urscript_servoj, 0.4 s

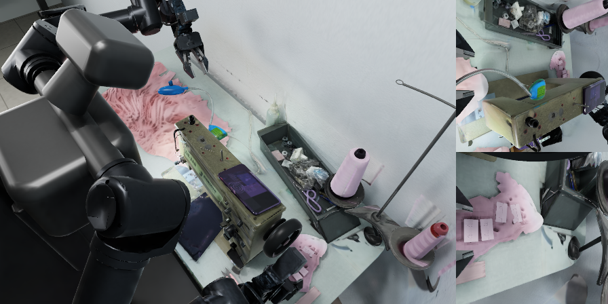R joints 45 -16 -19 -126 -21 38 4, 276 -384 69, 71 -3 -70, -4 -100 0, 43. L joints -34 62 -33 -99 25 14 -85, 423 241 315, -14 -73 -67, -98 18 0, 37. Camera -43 -500 1012, 38 48 -79, 78 -62 0
servoj([0.7856, -0.2796, -0.3379, -2.1919, -0.3750, 0.6589, 0.0756]) # right
rq_move(152) # right
servoj([-0.5975, 1.0742, -0.5725, -1.7271, 0.4292, 0.2463, -1.4912]) # left
rq_move(166) # left

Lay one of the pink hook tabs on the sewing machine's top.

servoj([0.7235, -0.2927, -0.3034, -2.1150, -0.3606, 0.6423, 0.0748]) # right
rq_move(149) # right
rq_move(164) # left
